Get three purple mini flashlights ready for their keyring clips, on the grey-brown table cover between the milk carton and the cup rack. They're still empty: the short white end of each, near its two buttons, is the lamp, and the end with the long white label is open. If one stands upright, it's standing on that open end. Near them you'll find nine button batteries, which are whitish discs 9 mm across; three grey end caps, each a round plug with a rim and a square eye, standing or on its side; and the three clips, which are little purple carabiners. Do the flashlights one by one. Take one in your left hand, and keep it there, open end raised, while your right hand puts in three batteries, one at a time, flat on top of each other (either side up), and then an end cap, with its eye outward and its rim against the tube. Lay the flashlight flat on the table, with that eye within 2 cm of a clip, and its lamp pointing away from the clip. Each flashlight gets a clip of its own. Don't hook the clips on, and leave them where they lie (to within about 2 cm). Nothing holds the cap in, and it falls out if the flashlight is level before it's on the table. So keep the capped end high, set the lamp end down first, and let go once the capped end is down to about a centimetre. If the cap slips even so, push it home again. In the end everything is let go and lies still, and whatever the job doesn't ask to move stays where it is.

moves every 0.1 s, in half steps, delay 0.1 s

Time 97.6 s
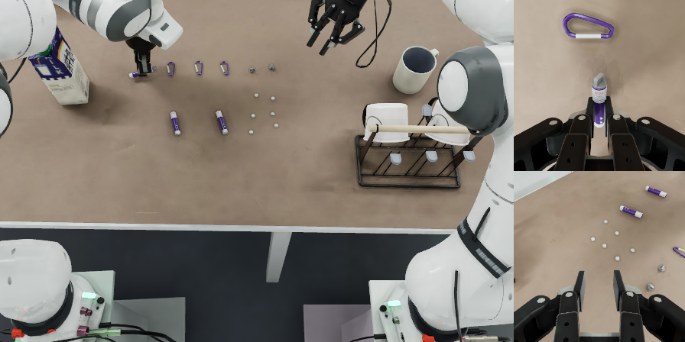C566 R537713422450566444426500567033e596637348 L432744427478598496523501403012e400624333

L513520524495500507490
L509518523
L505516523
L505516521
L507516519
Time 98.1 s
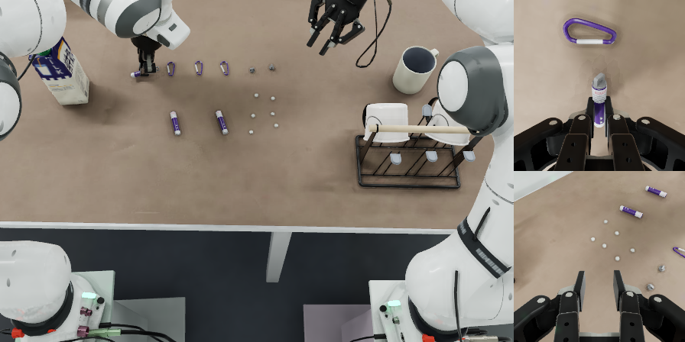C566 R537713422450566444426500567033e596637348 L433744428474596495523501403012e402626336

L508516517
L508514513
L505508509
hold
hold
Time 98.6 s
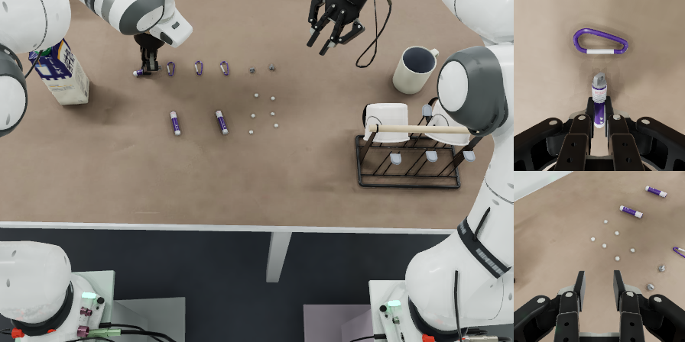C566 R537713422450566444426500567033e596637348 L434746430474596494523500403012e402628339

L499500496
L499500496
L499500496
L499500496
L499500496
L499500496
L499500496
L499500496
L499500496500500500514
L499498496500500500514
L499498496500500500514
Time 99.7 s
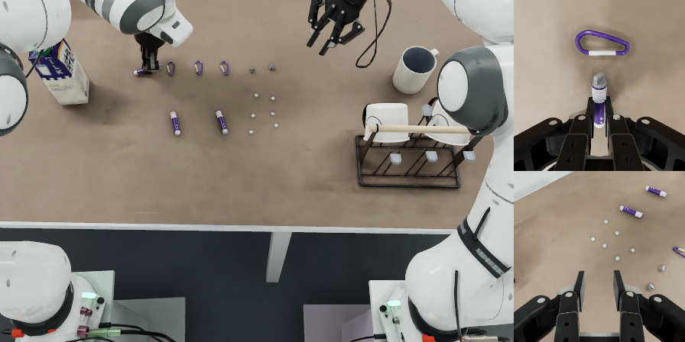C566 R537713422450566444426500567033e596637348 L434747431474596493523500403016e402628340

L499498496500500500507
L498486500
L496474501
L478466497
L463460493
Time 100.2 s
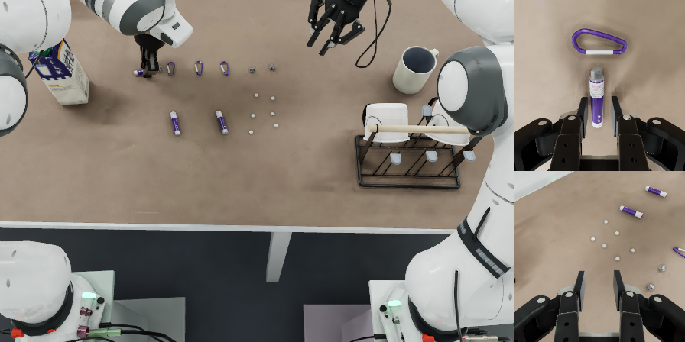C566 R537713422450566444425500567033e596637348 L434746430474596493523500403026e402628339

L440468483
L426476477
L439484477
L452496481499504494477
L464506483499506494477
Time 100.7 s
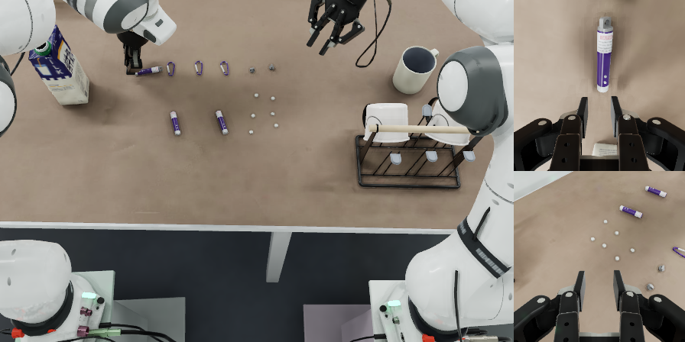C566 R537713422450566444426500567033e596637348 L423743429471596494525501403026e400625335

L486516488499506494478
L499520492499504494492
L508516497499504494500
L516510504499504494500
L519508507499504494500
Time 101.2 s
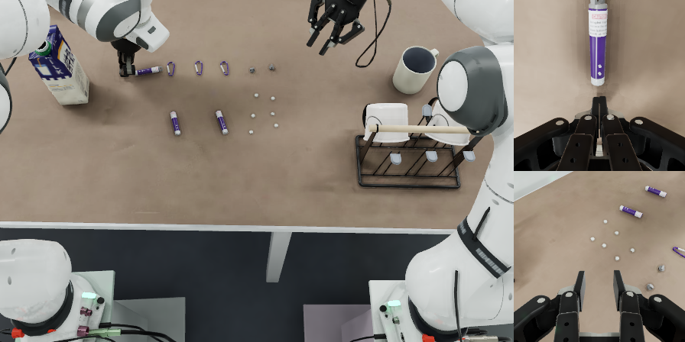C566 R537713422450566444426500567033e596637348 L421746427472596494524501403003e399624334

L523506509499504496497
L527506510499504496497
L531508512
L530508514
L524508516
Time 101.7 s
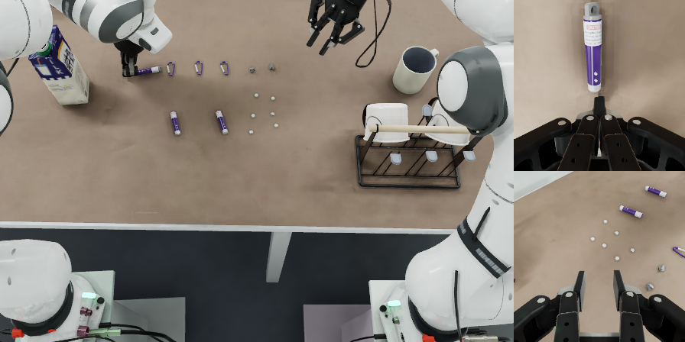C566 R537713422450566444426500567033e596637348 L423746426472596495523501403000e399624334

L520506517
L516506516
L516506518
L516504518
L516504518
L514506516
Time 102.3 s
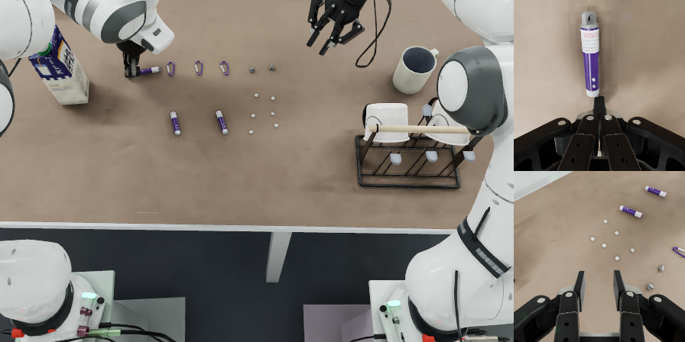C566 R537713422450566444426500567033e596637348 L424746427472596495522501403000e400625334

L511506510
L506504503
hold
L499496496
L497494495
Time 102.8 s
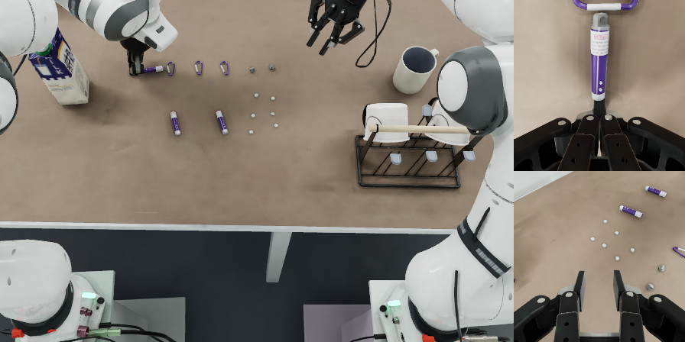C566 R537713422450566444426500567033e596637348 L426748429474596495522501402000e400626337

L497494493
L497494493
L497494493
L497494495
L497496495
L496496497
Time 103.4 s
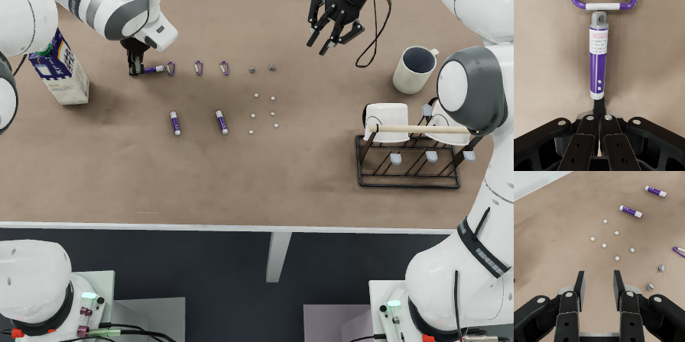C566 R537713422450566444426500567033e596637348 L426748429474596494522500403000e400626337

L499496496
L499496496
L501496496
L501496496
hold
hold
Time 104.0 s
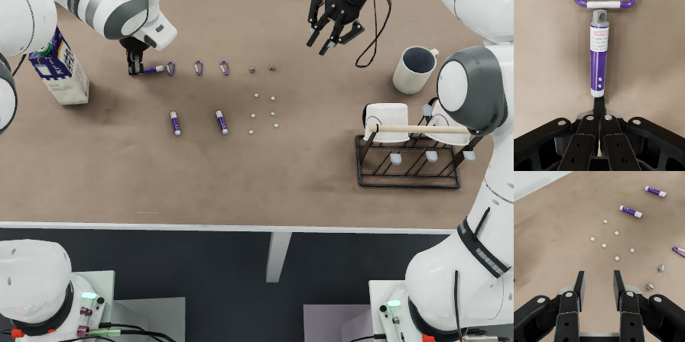C566 R537713422450566444426500567033e596637348 L426747429474596494523500403000e400626336

L499502496
L498502498
L498502498
L493494495
L487486494
L486476496
L488468498
L497456495500498498536
